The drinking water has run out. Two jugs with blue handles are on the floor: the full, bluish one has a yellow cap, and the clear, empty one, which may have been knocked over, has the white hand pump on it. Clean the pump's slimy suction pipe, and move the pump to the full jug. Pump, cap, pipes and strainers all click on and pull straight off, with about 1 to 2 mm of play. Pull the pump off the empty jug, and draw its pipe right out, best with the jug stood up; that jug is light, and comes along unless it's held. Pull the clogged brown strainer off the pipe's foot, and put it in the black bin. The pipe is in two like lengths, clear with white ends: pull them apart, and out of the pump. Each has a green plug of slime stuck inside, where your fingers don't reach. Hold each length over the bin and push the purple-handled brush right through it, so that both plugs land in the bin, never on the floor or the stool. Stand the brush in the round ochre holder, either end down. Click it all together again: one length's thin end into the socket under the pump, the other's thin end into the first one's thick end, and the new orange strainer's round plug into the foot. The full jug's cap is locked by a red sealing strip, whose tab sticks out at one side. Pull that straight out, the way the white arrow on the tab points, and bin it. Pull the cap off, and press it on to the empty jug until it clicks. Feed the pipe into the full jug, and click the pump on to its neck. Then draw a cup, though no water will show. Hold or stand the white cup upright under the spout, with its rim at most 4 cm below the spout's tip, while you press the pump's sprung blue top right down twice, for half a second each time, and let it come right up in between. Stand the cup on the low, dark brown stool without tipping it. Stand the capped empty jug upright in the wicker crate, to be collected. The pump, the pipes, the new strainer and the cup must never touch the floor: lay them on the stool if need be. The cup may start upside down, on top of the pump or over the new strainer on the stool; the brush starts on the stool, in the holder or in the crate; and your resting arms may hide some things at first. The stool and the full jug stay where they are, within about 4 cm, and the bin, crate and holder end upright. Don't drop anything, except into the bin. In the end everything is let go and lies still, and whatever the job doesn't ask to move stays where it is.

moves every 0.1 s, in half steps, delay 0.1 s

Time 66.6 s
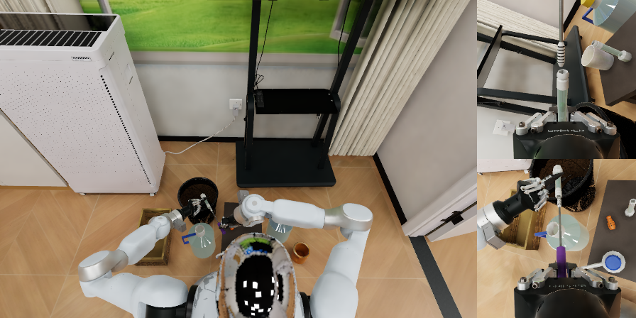C552 R485780367454588508588544520015e607708342 L465806423565528570506591459015e387730302

R494508508
R489510517
R485512521
R480518535
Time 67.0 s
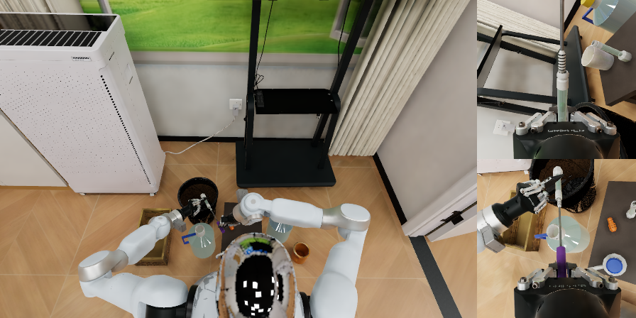C552 R483782370454588508588544521015e604710343 L465806424565528570506591459015e387730302

R478524545e468524510
R475526549e464524510
R473526550
R473524552
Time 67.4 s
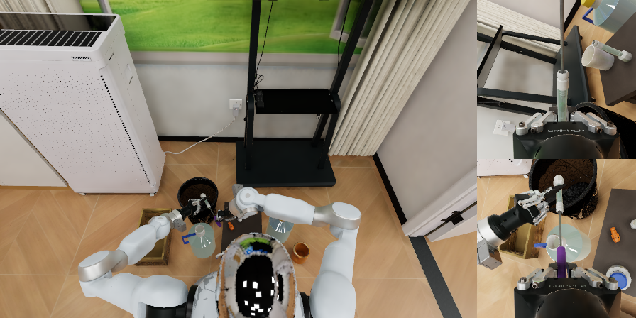C552 R479786379454588508588544521016e599713346 L465806424565528570506591459015e387730302

R473526552
R475528551
R475530551
R480526539
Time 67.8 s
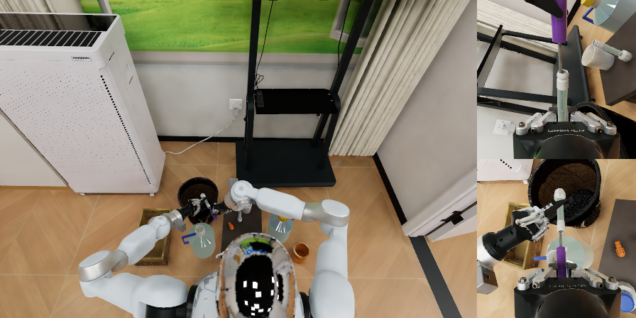C552 R474790390454588508587544521015e591714349 L464806424565528571506591459015e387730302

R486522529e475488513
R493514512e488486509
R500506504
hold
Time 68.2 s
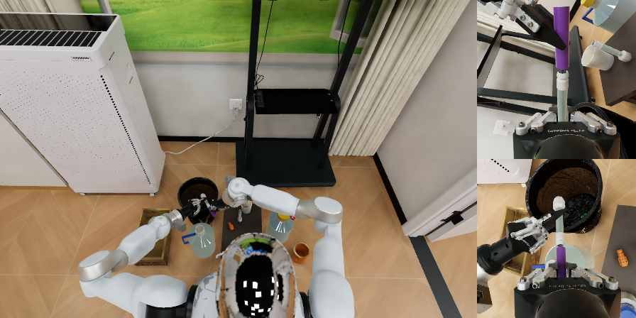C552 R471794395454588508588544520016e586713351 L465806423565528570506591459015e387730302

hold
hold
R507492482
R516484465
R529472440
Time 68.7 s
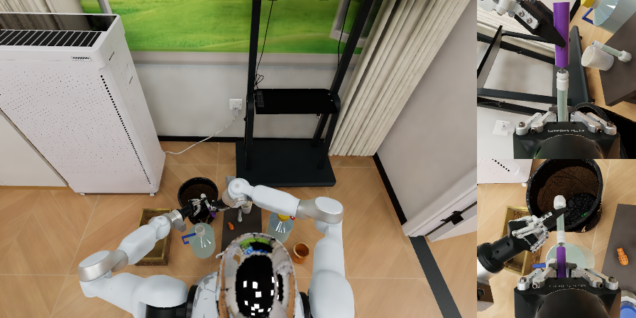C552 R472793393454588508588544520016e588713350 L465806423565528570506591459015e387730302

R538462424
R542458416
R542456416
R538458420
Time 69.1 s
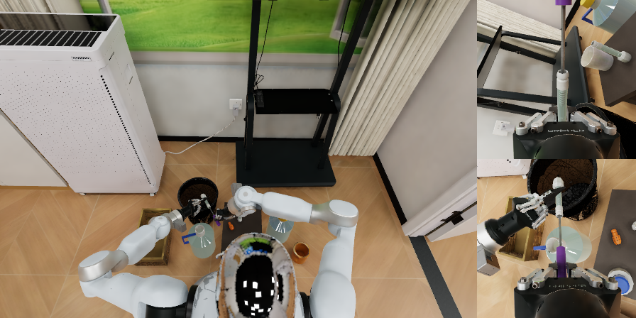C552 R479786378454589508588544520016e599711346 L465806423565528570506591458015e387730302

R534460424
R525470447e537508474
R516480465e525516479
R527500483496510506490 L498496496496498496490
